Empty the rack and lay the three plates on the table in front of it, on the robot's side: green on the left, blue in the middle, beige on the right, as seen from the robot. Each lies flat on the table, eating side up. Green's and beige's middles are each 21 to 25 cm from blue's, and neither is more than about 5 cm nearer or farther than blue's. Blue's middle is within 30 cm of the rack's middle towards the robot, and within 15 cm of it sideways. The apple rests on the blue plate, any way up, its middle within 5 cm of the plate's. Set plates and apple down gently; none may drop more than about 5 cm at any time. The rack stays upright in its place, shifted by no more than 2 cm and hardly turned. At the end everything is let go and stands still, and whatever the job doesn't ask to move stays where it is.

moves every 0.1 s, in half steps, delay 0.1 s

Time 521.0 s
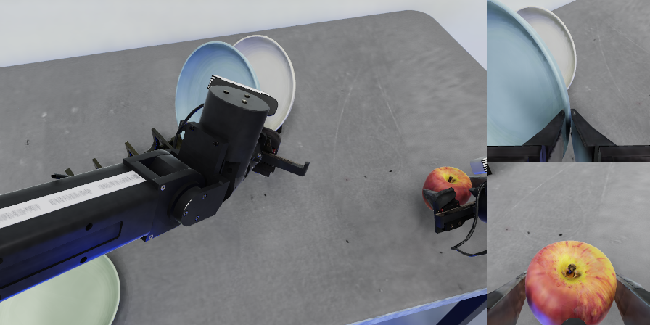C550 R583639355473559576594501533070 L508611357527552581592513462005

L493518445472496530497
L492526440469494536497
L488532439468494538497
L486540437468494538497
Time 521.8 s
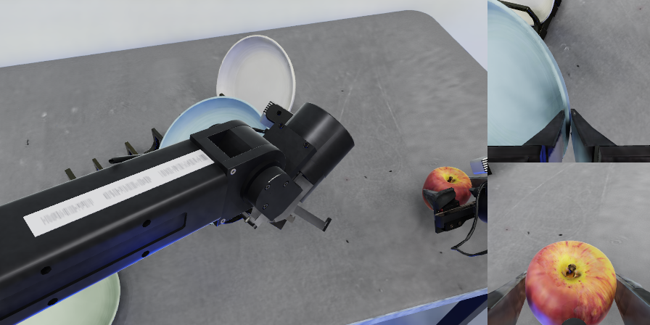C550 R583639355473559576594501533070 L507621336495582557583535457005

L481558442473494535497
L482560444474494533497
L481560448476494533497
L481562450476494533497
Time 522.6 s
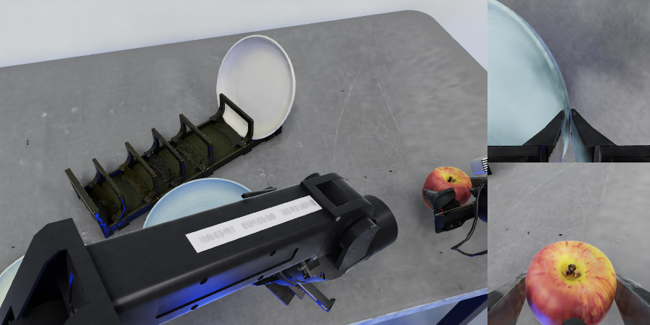C550 R583639355473559576594501533070 L506644319463587531571548449004

L488558483491498512497
L488538491496498507497
L490524491497498505497
L489510493499498506514
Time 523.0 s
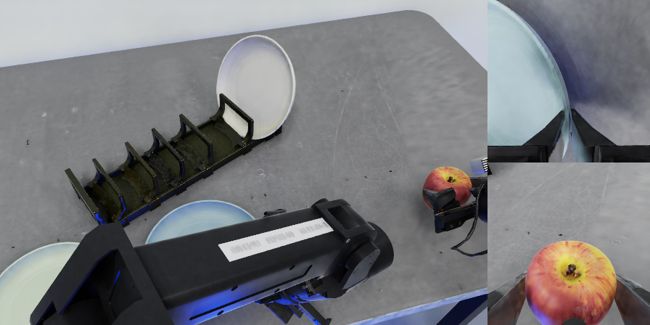C550 R583639355473559576594501533070 L505652317461587529570549448004

L489506493497500505511
L487506493497500505507
L487504493496500507500
L487502493496500507500
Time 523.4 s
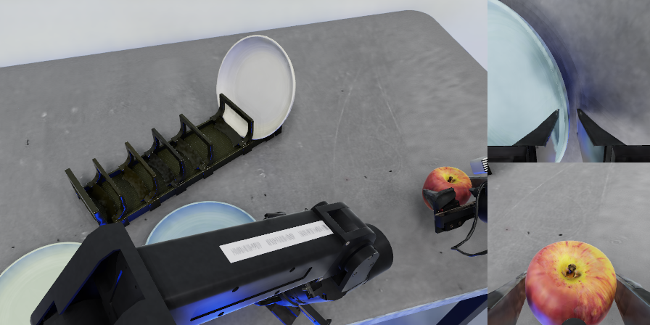C550 R583639355473559576594501533070 L505653317461587529570549448014

L487500493497500505500
L498482489497500503507
L510464486499500504507
L518446486500498502512
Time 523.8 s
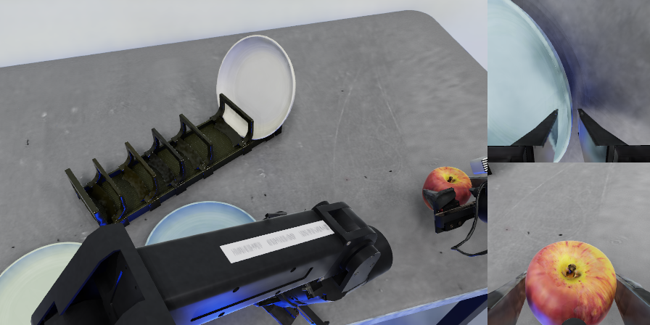C550 R583639355473559576594501533070 L506649316459587529569550448020

L512444484498498501508
L501466488
L498488491
L498500493
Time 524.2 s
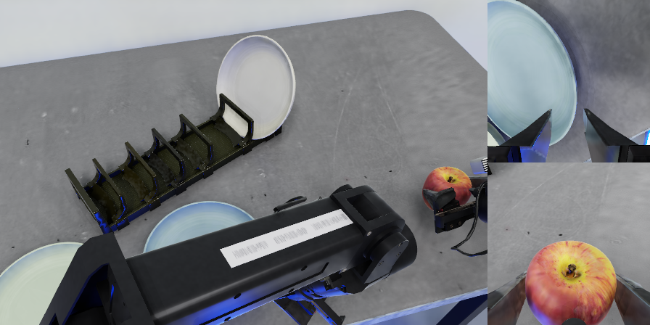C550 R583639355473559576594501533070 L508642314459586529569550448027

L499502496
L499502496
L499502496
hold
hold
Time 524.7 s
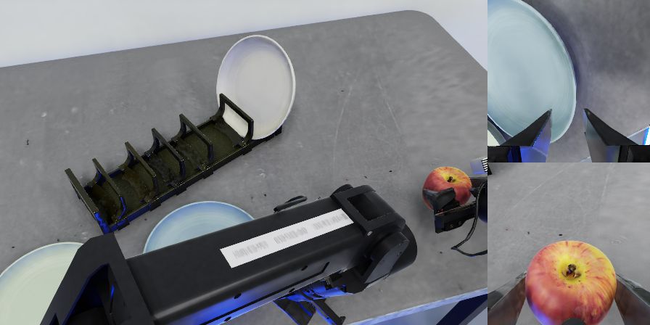C550 R583639355473559576594501533070 L508642314459587528569550448027

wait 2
L511498523510502492500
L522496546518506484500
L528492572528508476506
L529490585533508473506
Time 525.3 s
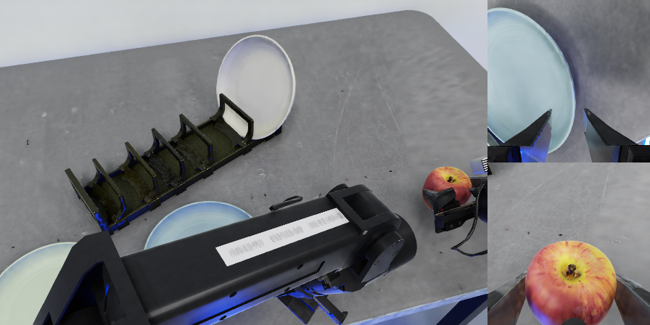C550 R583639355473559576594501533070 L510642320466587535572548450030

L528490589534510471505
L528490589534510471500
L526488590534510469500
L523488592536510470500
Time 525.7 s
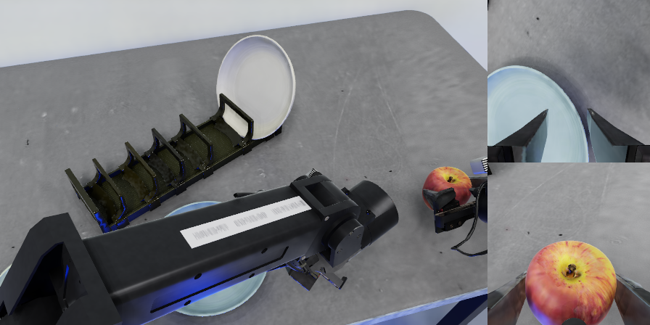C550 R583639355473559576594501533070 L514642334484584552578543455034

L519486593536510471500
L517482592536510471500
L515480592536510470500
L517480592534510469500
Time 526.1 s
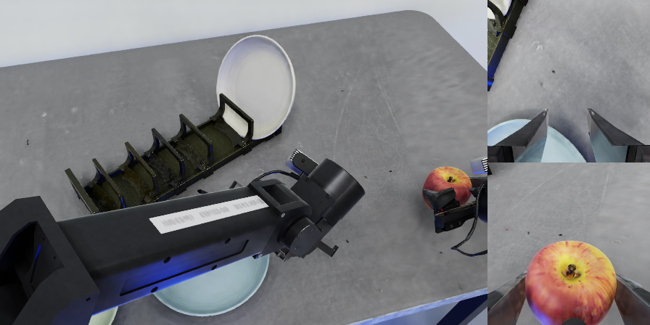C550 R583639355473559576594501533070 L515643349500574568583538459034

L517478591534510469500
L516476590534510469500
L516470586531510472500
L517460584531510474500
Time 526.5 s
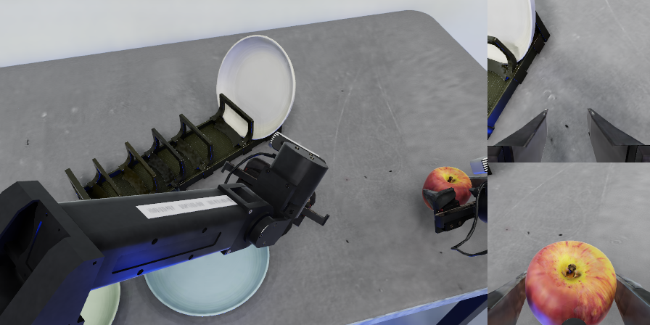C550 R583639355473559576594501533070 L517641364515559579587530461034

L520448581531510474500
L521438583531510474500
L519432583531508474500
L518432578528508476500
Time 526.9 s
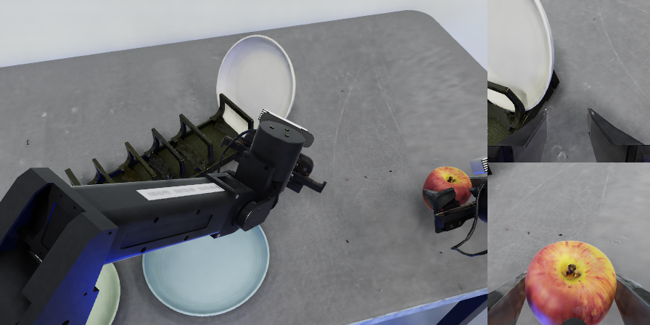C550 R583639355473559576594501533070 L519634379526543586589523462034

L513452548520506484500
L507472520512504493500
L507484506507502498500
L505486505
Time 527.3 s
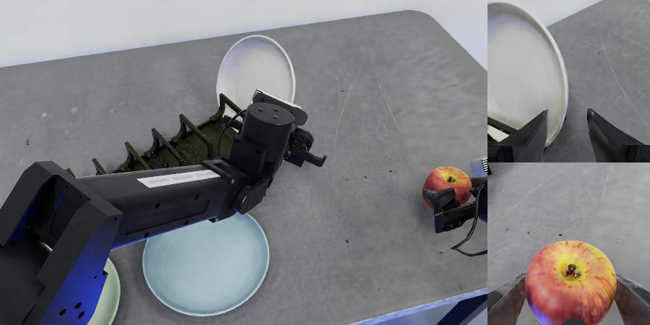C550 R583639355473559576594501533070 L520630384530536588590520461034

L505486505
L505486505
L503490505
L501494502
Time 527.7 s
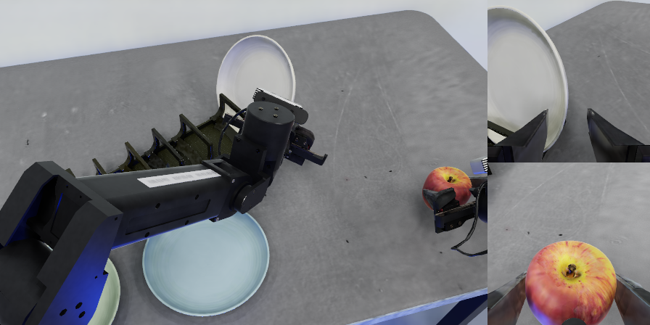C550 R583639355473559576594501533070 L521628385531534589590520461034

hold
hold
hold
L504506517500502500500
L510512535500504498500
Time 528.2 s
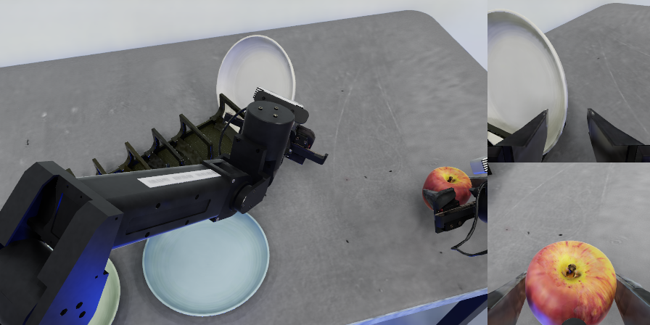C550 R583639355473559576594501533070 L522628386531533589590520461034

L510520544500504500492
L508524543500504500492
L505516524498502500469
L500510508498502501473
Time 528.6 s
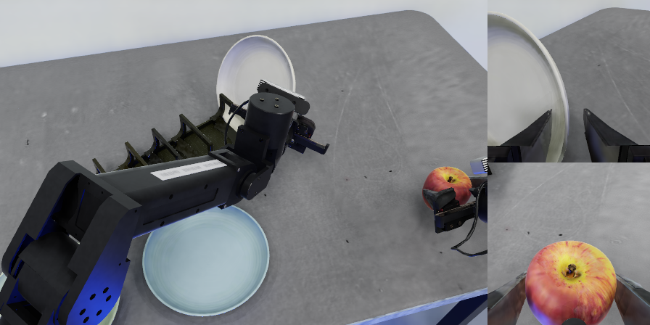C550 R583639355473559576594501533070 L524631393534532588589519459014

L500502502498500501487
L500500500
hold
hold
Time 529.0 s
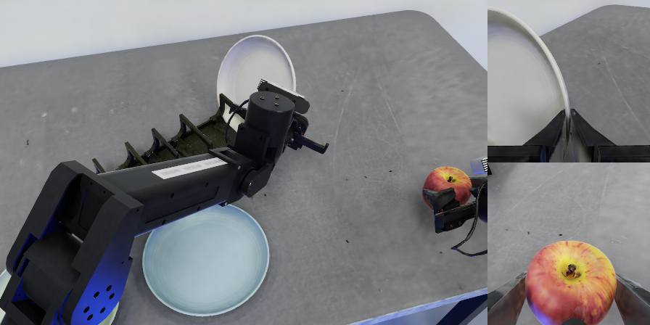C550 R583639355473559576594501533070 L524631393534533588589519459004

L514476495
L527450490
L553424469
L571408453
